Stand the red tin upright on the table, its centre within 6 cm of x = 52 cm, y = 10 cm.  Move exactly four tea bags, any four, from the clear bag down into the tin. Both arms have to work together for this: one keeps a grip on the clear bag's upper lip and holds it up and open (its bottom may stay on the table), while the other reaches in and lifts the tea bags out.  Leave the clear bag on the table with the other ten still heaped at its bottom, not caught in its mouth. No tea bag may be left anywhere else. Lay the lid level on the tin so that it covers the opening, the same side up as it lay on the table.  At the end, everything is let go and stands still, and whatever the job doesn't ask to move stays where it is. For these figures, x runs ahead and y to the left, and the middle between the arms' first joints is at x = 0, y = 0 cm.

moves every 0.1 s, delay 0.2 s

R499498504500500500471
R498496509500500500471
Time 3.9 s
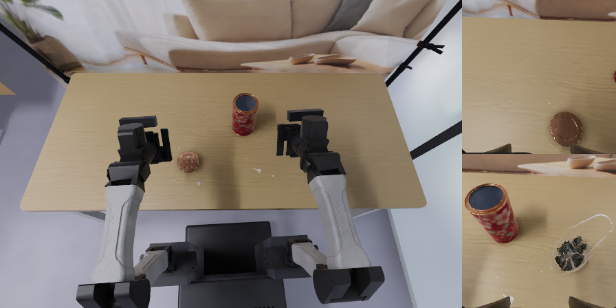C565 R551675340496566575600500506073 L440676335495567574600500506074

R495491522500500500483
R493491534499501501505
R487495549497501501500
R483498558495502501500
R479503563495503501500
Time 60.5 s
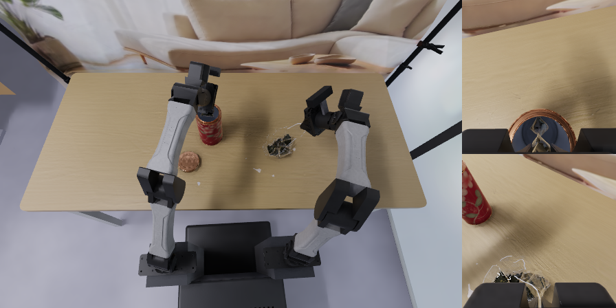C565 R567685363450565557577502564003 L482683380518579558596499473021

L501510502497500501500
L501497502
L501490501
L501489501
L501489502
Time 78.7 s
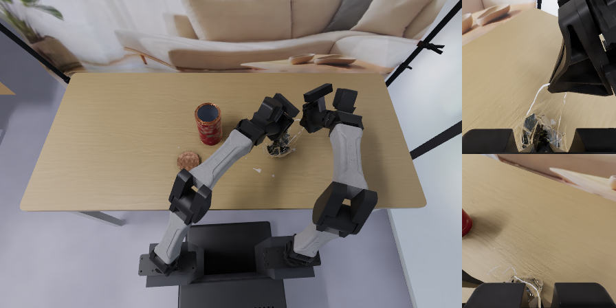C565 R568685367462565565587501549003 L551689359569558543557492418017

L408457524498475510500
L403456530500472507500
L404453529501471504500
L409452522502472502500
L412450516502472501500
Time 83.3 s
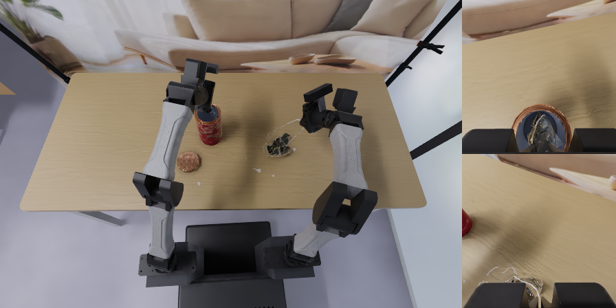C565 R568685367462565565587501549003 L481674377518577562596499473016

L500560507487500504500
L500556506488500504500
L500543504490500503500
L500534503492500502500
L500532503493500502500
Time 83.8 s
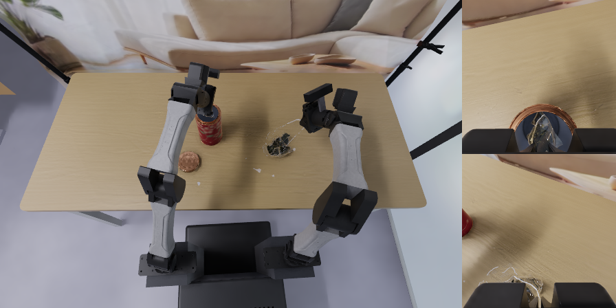C565 R568685367462565565587501549003 L480683378516581556596499474016

L500530502493500502500
L500529502494500502500
L500529502494500502500
L500527502494500502500
L500523501495500502500
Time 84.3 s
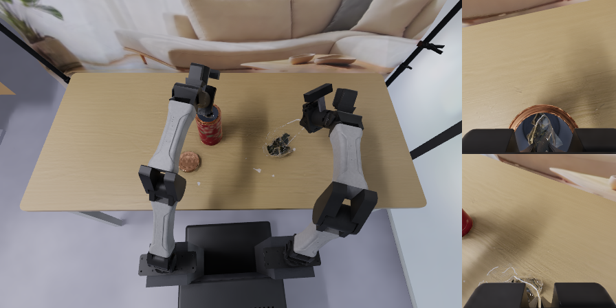C565 R568685367462565565587501549003 L480685379516582555597499474016

L500515500497500501500
L499504499
L500496501
L500493502
L500493502
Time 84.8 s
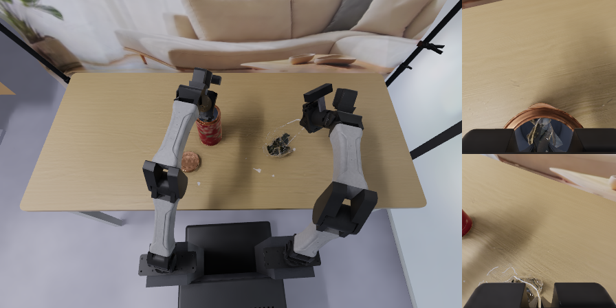C565 R568685367462565565587501549003 L480693379515586550597499474016

L500493502
L500493502
L500494501
L500494501
L500494501
L500494501
L501495500
L501495500
L501495500501500500514
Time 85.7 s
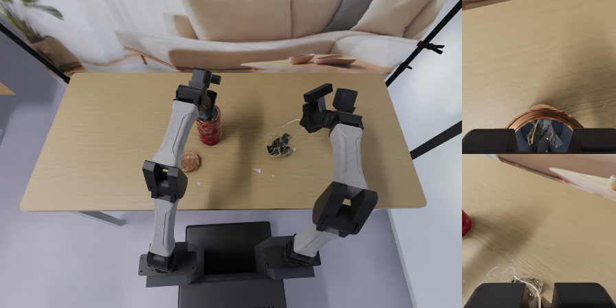C565 R568685367462565565587501549003 L480693379515585550597499474016

L501495499501500500513
L501495499501500500508
L501496499
L501497499
L501497499
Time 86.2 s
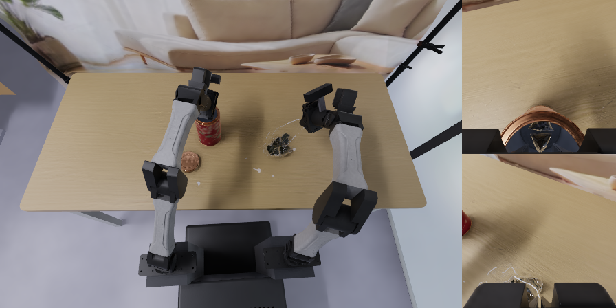C565 R568685367462565565587501549003 L480692379515585551597499474028

L501498499
L501498499
L501498499
L501498499
L500492499501500499500
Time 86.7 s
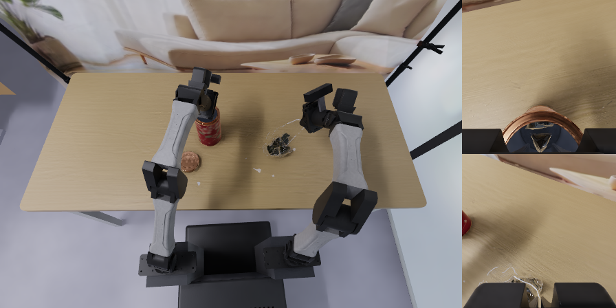C565 R568685367462565565587501549003 L480692379515585551597499474027

L500486498502500499500
L499468495506500498500
L498452491509500497500
L498443488511501497500
L499443486512501497500
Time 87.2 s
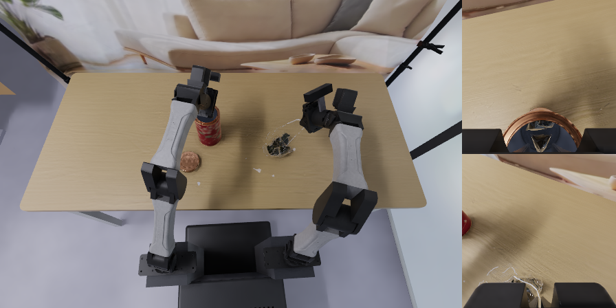C565 R568685367462565565587501549003 L480687379516583554597499474027

L510460487509503497500
L521478489506505498500
L543500489504510498500
L562516490503513499500
L576522485504516498500
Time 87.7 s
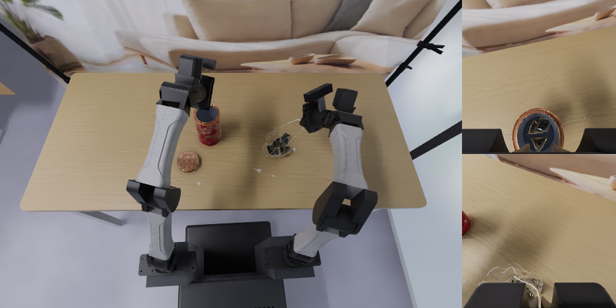C565 R568685367462565565587501549003 L482664375521570568596499472027

L583516483508518496500
L581510477510518494500
L580502475512517492500
L573500473512516492500
L568502472511515492500
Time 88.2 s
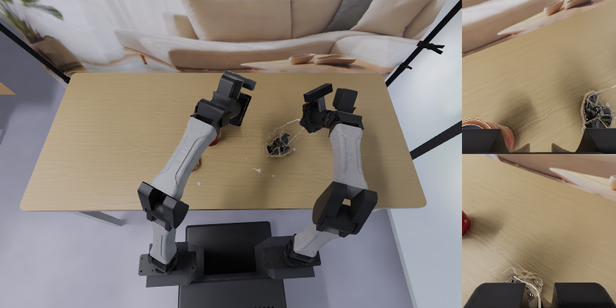C565 R568685367462565565587501549003 L512671364538568563586499450027

L555515478507512494500
L545527484504509497500
L532544495499506501500
L523558501495503505500
L516565507493501507500
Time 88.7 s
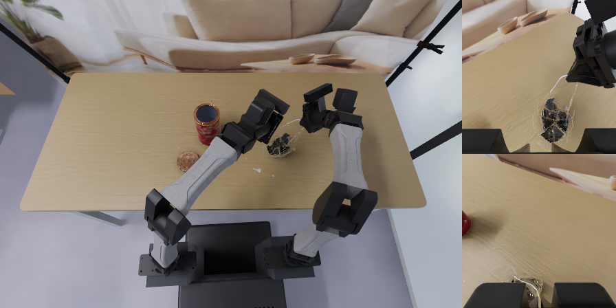C565 R568685367462565565587501549003 L536673351554559560575499434027

L513576509491501509500
L508573506490501510500
L505563503491501508500
L503547501493500506500
L503538501495500505500
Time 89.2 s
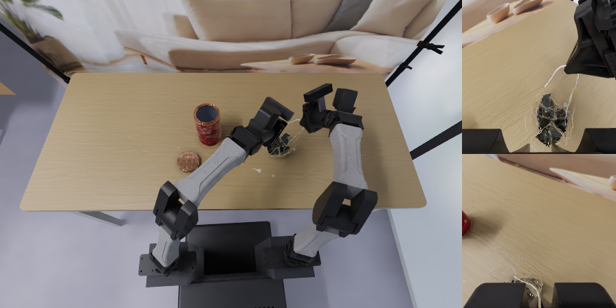C565 R568685367462565565587501549003 L540685353553563557574499433027

L503535501495500505500
L503535501495500505500
L503535501495500504500
L503535501495500504500
L503532500496500504500
L501524499497500503500
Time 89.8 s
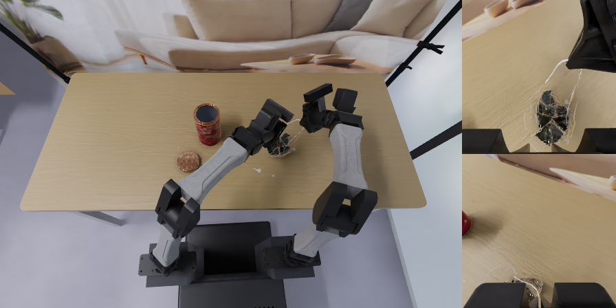C565 R568685367462565565587501549003 L540688353552565556574499433027

L500512499
hold
L503495501
L502496500
L501497500
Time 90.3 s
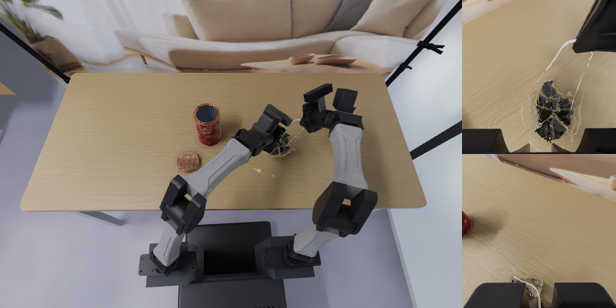C565 R568685367462565565587501549003 L540696353550569553574499433027

L500498499
L499498499
L499498499
L499498499
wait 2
L504499502500501499500
L508500505500502497500
L520503511501505494500
L531506518502507491500
L540510523503509488500
L543510525504511487500
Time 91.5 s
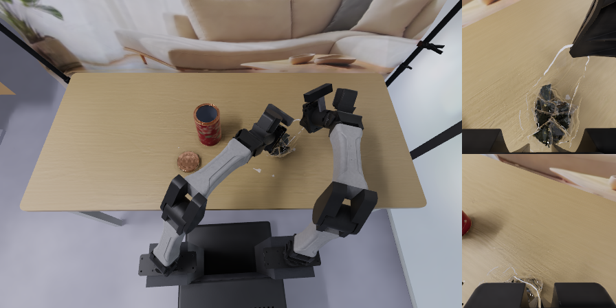C565 R568685367462565565587501549003 L543696354552567553573498431027

L538510522504510488500
L534507519504510489500
L524504514503507492500
L516503511503506495500
L510499509503504497500
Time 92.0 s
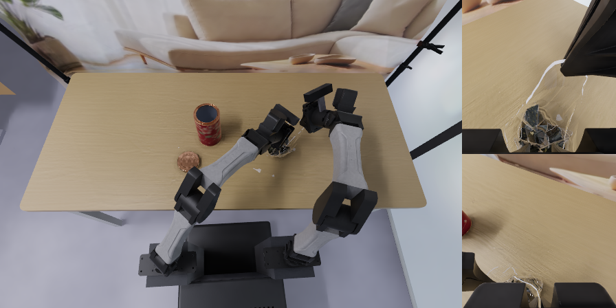C565 R568685367462565565587501549003 L555704360563560549566491425027

L507497508503503497500
L506496508502503498500
L505497507502503498500
L505498507502503499500
L503500506
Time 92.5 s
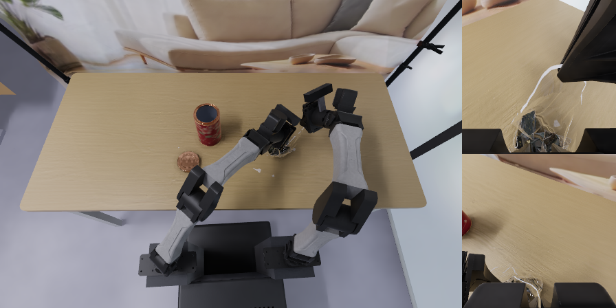C565 R568685367462565565587501549003 L557705361566558548564490424027

L502500506
L500501504
L499501503
L498500503
L498500502
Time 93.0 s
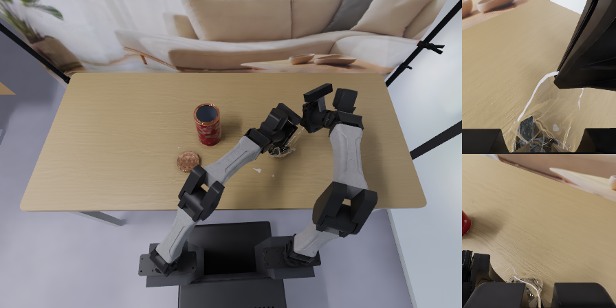C565 R568685367462565565587501549003 L559705362568557547562490422027

hold
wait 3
L500505499499500501500
L500511499
L500519499497500502500
L500526498496499503500
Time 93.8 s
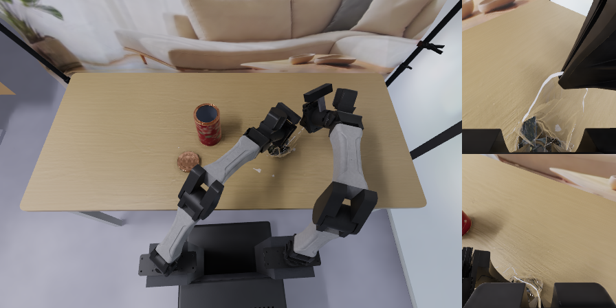C565 R568685367462565565587501549003 L558705362568557547562491422027

L499531498495500504500
L499531497495500504500
L499523498496499503500
L499515498498499502500
L499509498
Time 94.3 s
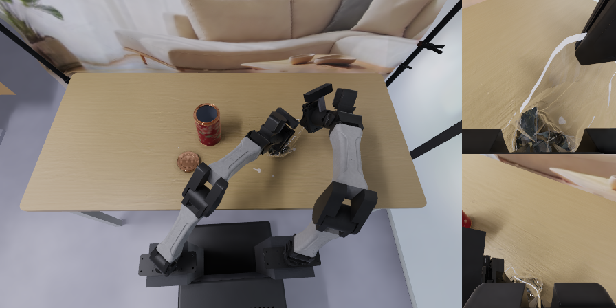C565 R568685367462565565587501549003 L558715362565562544562490423027

L499509498
L499509498
L499509497
L499509497
L498509497
L498508497
L498508497
L498508497
L498508497
L497508498
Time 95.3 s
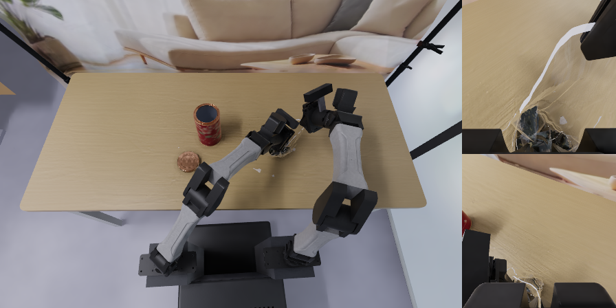C565 R568685367462565565587501549003 L558716362565562544562490423027

L497507498
L497506498498500502500
L497506497498500502500
L497506497
L497505497
L497505497
L497505497
L498505497
L498505497
L498505497
L497504498
L497504498
L498504498
L498504497
L498503498
L498503498
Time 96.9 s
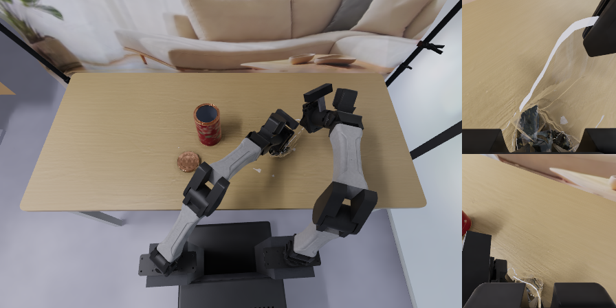C565 R568685367462565565587501549003 L558717362565562544562490423027

L498503498
L499502499
L499502499
hold
hold
L499501499499500500495
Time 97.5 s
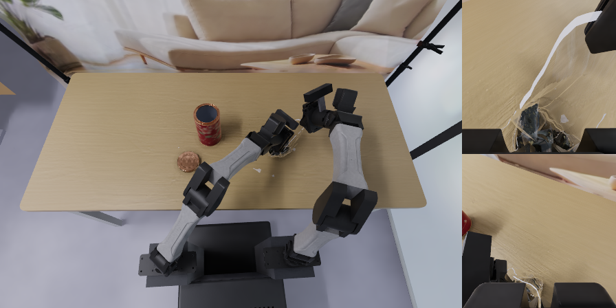C565 R568685367462565565587501549003 L558717362564563544563490423027

L499501500499500500495
L500501500499500500490
L501500499500500500490
L501500499500500500490
L501500500500500500491
L500499501500500500492
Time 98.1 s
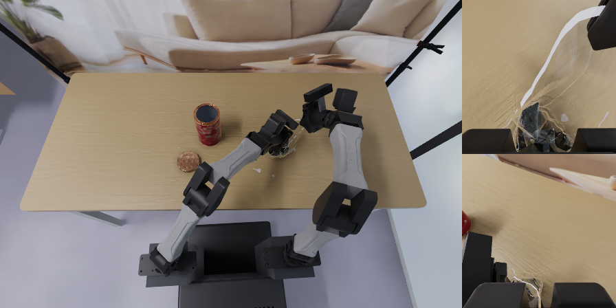C565 R568685367462565565587501549003 L557718362564563544563490423018

L500499501500500499492
L501498500500500499493
L502499500500500499494
L502498500500500499495
L501498501500500499495
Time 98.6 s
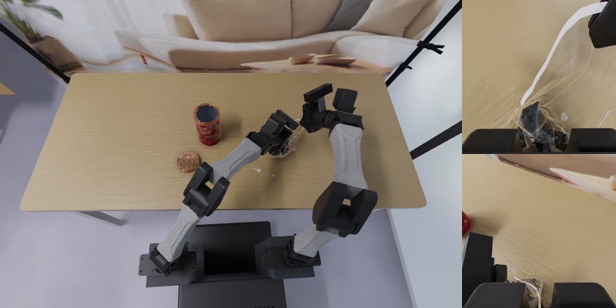C565 R568685367462565565587501549003 L557718362564564543563490423013

L501498501500500499505
L501498500
L502498500
L502498500
L501498500
L501498500
L501498501
L501498500
L501498500
L502499500
L502498500
L501498501
L501498501
L501492501502500499500
L502486501502500498500
L502472502504500496500
L502457503506500494500
L500442502508500494500
L498426501509500493500
L487412496509500496500
